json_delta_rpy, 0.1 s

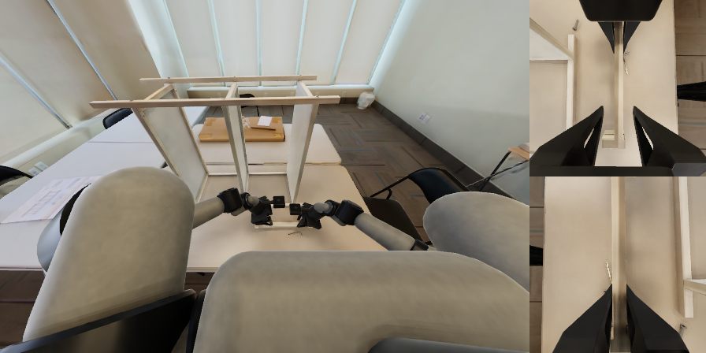R 376 -89 62, 0 47 -88, 100 1 0, 16. L 376 41 108, 1 -51 -86, -100 0 0, 46. Base. Camera 65 60 678, 70 1 -71, 0 -100 0

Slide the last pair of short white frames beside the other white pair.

{"right": {"grip": 0.00}, "left": {"position": {"x": 1.4, "y": -1.5, "z": -10.6}}}
